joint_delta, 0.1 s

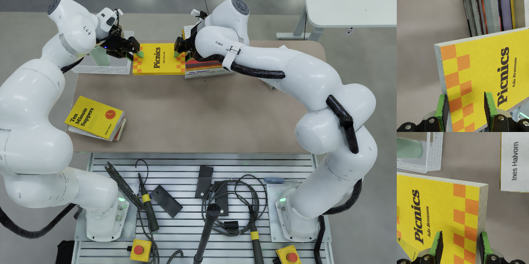R joints 34 10 5 -104 33 136 17, 518 84 230, 11 57 -81, 7 -82 -57, 46. L joints -13 -13 10 -126 -35 118 15, 513 261 236, 12 -54 -83, -7 -84 54, 46. Camera -215 16 1171, 40 0 -92, 0 -100 0

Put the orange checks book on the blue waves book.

R480504494522520467461500 L481528479534480516468501
